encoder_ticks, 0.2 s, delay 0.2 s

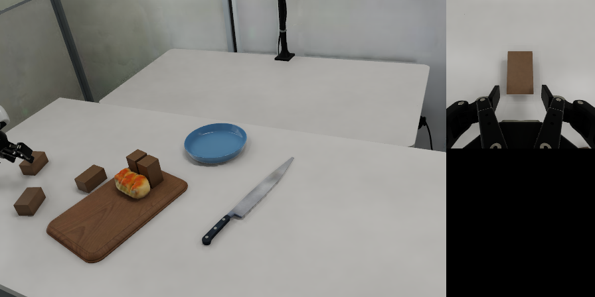R joints 21 29 30 -104 -55 145 70, 516 530 62, 48 15 -87, 30 -95 0, 64. Camera -18 -619 738, 67 49 -56, 51 -85 -12
2287,2373,2392,867,1418,3696,2843,64

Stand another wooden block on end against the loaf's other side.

2305,2416,2364,877,1373,3725,2879,65
